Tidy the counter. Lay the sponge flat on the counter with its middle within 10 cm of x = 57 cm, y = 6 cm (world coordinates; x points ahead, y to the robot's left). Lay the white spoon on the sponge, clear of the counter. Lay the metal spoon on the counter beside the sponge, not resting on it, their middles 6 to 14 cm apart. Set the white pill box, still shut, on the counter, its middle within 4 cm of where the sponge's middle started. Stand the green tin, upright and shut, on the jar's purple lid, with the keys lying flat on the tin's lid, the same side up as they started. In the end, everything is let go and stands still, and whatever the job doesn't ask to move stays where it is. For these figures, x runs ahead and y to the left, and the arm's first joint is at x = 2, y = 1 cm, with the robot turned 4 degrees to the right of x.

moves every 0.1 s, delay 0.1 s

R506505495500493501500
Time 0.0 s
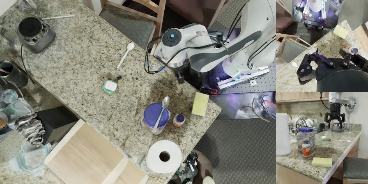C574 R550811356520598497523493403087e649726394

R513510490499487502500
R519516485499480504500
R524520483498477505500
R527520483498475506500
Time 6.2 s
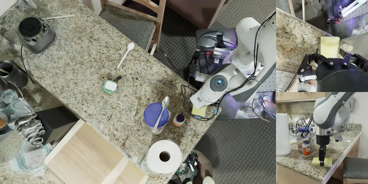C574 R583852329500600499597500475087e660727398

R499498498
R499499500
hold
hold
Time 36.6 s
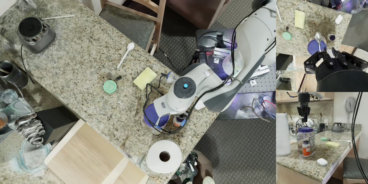C574 R537796306500600497589499455030e631728384

R479503509504493500500
R484502508504494500500
R486504507503495500500
R488505507503496500500
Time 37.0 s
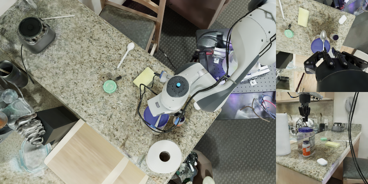C574 R533797307500600497591499458030e628729383

R488507508503497500500
R487508508503497500500
R488507507503497500500
R490506506503497500500
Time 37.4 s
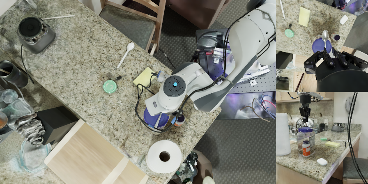C574 R531798308501600497591498459030e626729382

R492504505503497501500
R493503505503497501500
R494502505503497501500
R494502505503497501500
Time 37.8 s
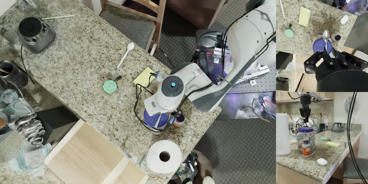C574 R530798308500600498591499459030e626729382

R495502504502498500500
R497502503
R499501502
hold
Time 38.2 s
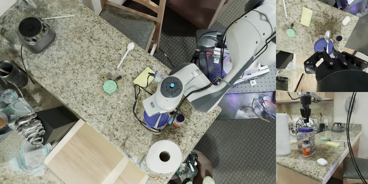C574 R529799309500600500592500461030e625730382

hold
hold
hold
hold
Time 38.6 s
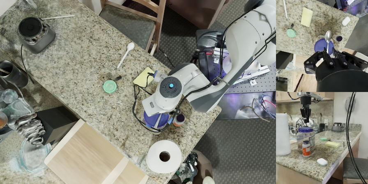C574 R529799309500600500592499461030e624730381

hold
R501507499500498500500
R501512499500497500500
R501513499500497500500
R501515499
R501516499
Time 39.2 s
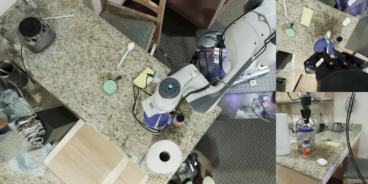C574 R529801309502600500593499463030e624730381

R501516498
R500514498
R499514497
R499514497499500503500
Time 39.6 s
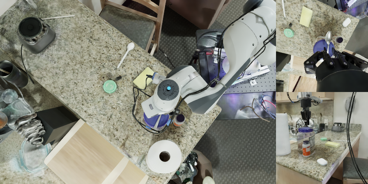C574 R529804309503600501593498463030e623730381

R499515497499500503500
R499512497499500503500
R500509497499500503500
R500507497498500503500
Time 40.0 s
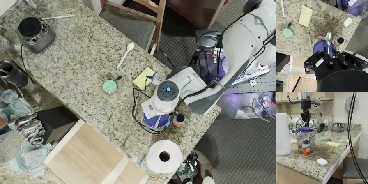C574 R529806309503600502593498464030e623730381

R500505497498500503500
R500505497498500503500
R500504498
R502503499
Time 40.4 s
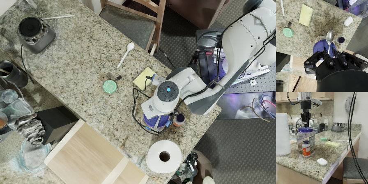C574 R529807309501600501593499464030e623730381

R503501500
R503499501
R503498501
R502498501
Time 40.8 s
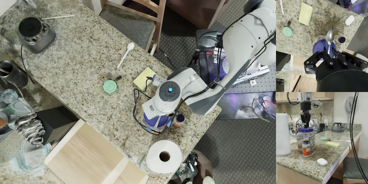C574 R529808309500600500593500464030e625730381

hold
hold
R499501499
R498501499
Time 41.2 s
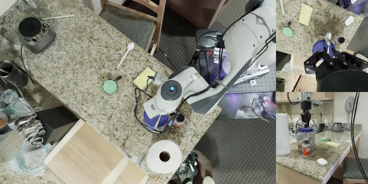C574 R530808309500600500593500464030e625730382

R498501499
R498501499
R498501499
R498501499
R498501499
R498501499
R498501499
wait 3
R499498499
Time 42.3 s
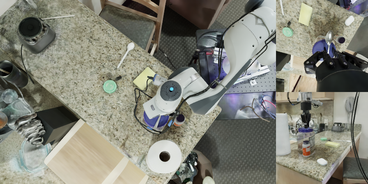C574 R529808309500600500593500464030e625730381

R499498499
R499498499500500499470
R500499499500500499470
R500500500500500499474
R501500500501500499483
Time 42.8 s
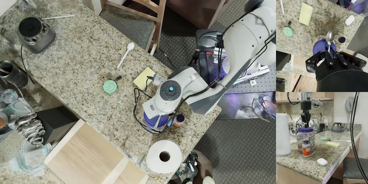C574 R529808309499600500593500464007e625730381

R502500500501500499493
R503500501501500499495
R503500501501500499495
R503500501501500499495
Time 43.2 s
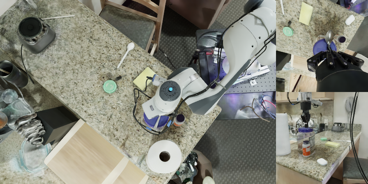C574 R529808308500600500593500464005e624730381

R502500501
hold
hold
hold
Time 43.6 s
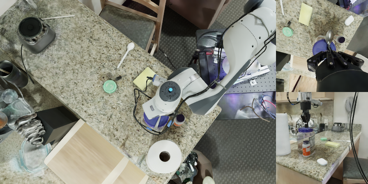C574 R529808308500600500593500464005e624730381

R498489502500502500495
R495479504500503500495
R482475510500505501495
R469475515499506501495
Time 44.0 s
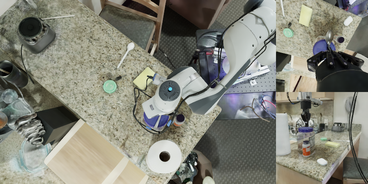C574 R529804310501600500592499462005e623730381

R462481518500506501495
R457491522500506500495
R455499523500506500495
R455504524500505500495
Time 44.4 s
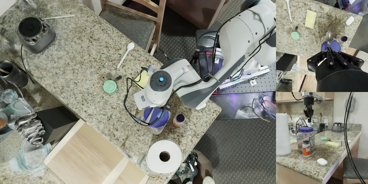C574 R517800317501600500588499453005e618732381

R466514527500505500495
R477522530500504501495
R487527531500504501495
R498531529500504502496
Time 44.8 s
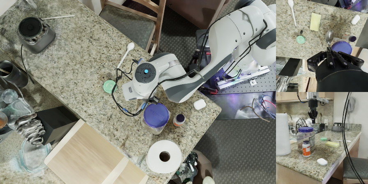C574 R510805325503600501585498448005e614734381

R508534528499504503495
R517536528499504503495
R517524521498503504495
R522523521498504504495
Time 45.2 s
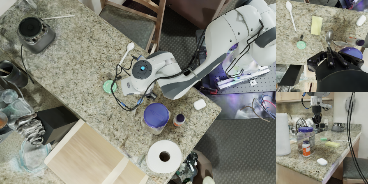C574 R511816332504600502583498444005e616733383

R525524522498505504495
R528529525498506504496
R523522521498505504495
R523524522498505504495
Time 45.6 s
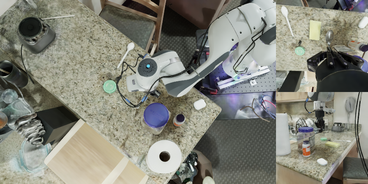C574 R517824338504600502580498440005e620730385

R524525522497506504495
R527530525497506504496
R522523520497505504495
R523524520497505504495
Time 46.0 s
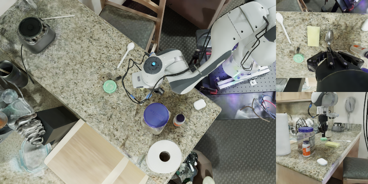C574 R522833344504600503577499436005e624729387

R522525519497506504496
R523527519497506504495
R519522516497505504496
R516519513497503504495
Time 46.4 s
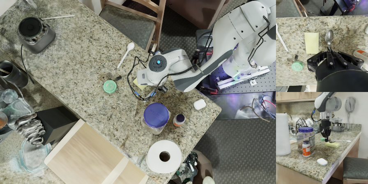C574 R527841349504600503574499433005e626728388

R513516511497502504495
R512514509497502504495
R510513508497501504496
R509510507497501504496
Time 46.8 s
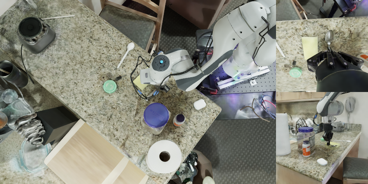C574 R529846350504600503573499432005e627728389

R507506506497501504496
R505504505497501504495
R504504504497501504496
R504505504497501504495
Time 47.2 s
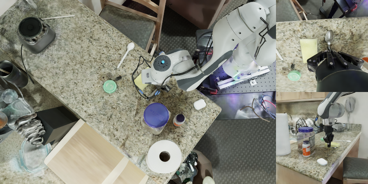C574 R530849351503600502573499432005e627728389

R504507504497501504495
R503506503497501504495
R504505503497500503495
R504504504498500503495
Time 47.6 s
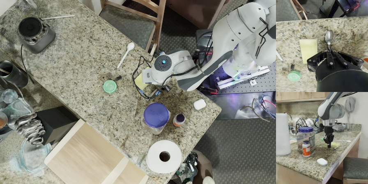C574 R530850351502600502573500432005e627728389

R505504504498500502495
R505504504498500502495
R505504504498500502495
R505503503
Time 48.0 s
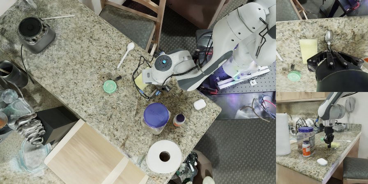C574 R530851352501600501573500432005e627728389

R505502503
R504500501
R503500499
R501500498
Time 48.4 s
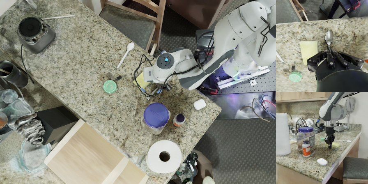C574 R531851353500600501573500431005e628728390

R500500497
R499500497
R499500497
R499500498
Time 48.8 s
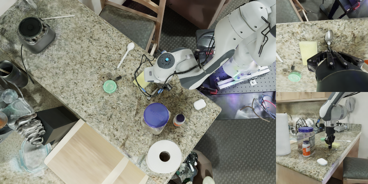C574 R531851352500600500573500432005e629728390

R498500499
R498500499
R498500500
R498500500
R498500500
R498500500
R498500500
R498500500
R498500500
R498500500
R498500500
R498500500500500500523
R498500500500500500523
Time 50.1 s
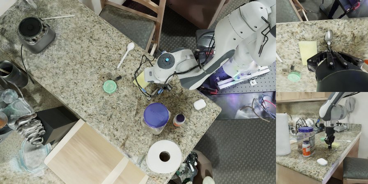C574 R531851352500600500573500432012e628728390

R498500500500500500521
R498499500500500500512
R498497499
R499497499
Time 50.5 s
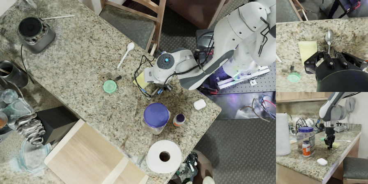C574 R531851352500600500573500432028e628728389

R500498500
hold
hold
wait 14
R500486500
